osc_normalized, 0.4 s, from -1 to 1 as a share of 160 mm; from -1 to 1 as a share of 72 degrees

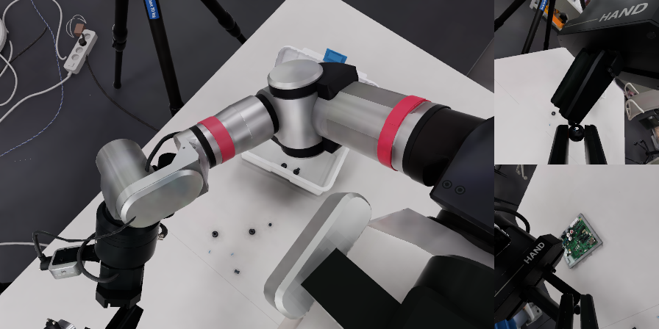R 304 169 290, -17 64 -75, 61 -53 -59, 6. L 275 184 272, 26 -92 -30, -69 -40 61, 14. Camera 151 19 940, 19 -24 -95, -78 -62 0

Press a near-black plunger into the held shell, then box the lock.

[0.025, -0.002, 0.032, 0.000, 0.000, 0.000, 1.00, 0.006, -0.003, 0.005, 0.001, -0.001, 0.002, 1.00]
